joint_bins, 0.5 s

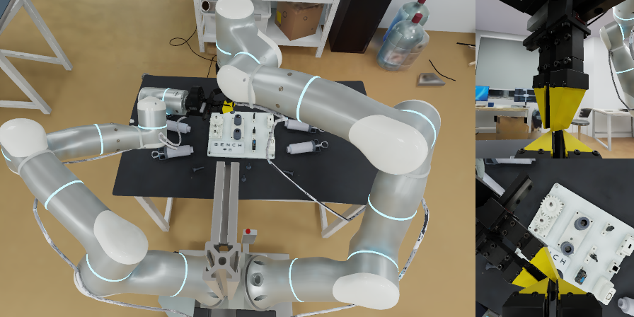R joints 57 -55 -17 84 -16 15 24, 571 47 274, 0 1 -100, 50 -87 -1, 5. L joints 32 -45 -29 113 -38 37 129, 572 55 246, -16 -97 15, -99 17 1, 6. Camera -95 20 1034, 49 0 -87, 4 -100 3

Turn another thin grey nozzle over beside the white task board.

128 128 128 128 128 128 128 0 129 128 128 128 128 128 128 103
